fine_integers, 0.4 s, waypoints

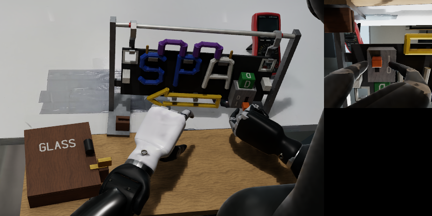R 500 -153 84, 98 -11 -17, 11 99 1, 31, tips -6 86 169, -6 140 177, -16 96 119, -34 97 119, -51 98 109. L 433 5 97, 54 -58 -62, 60 -26 76, 59, tips -15 82 171, -16 159 177, 1 103 122, 22 107 121, 38 110 118. Camera -115 202 719, 70 -17 -70, -14 -98 10
50042,-15285,8406,1060,17414,-772,3076,-551,8648,16897,-582,14047,17725,-1630,9648,11913,-3388,9723,11870,-5070,9755,10859,43270,474,9682,19678,10904,2642,5857,-1479,8193,17148,-1594,15918,17712,113,10333,12168,2184,10670,12077,3764,10959,11762

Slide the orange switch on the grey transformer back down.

44527,-15001,11406,956,17394,-768,3538,-552,8723,16876,-582,13950,17709,-1629,9649,11911,-3388,9724,11870,-5070,9755,10859,43362,522,9685,19677,10920,2616,6414,-1471,8297,17142,-1584,15819,17721,113,10333,12168,2184,10670,12077,3764,10959,11761
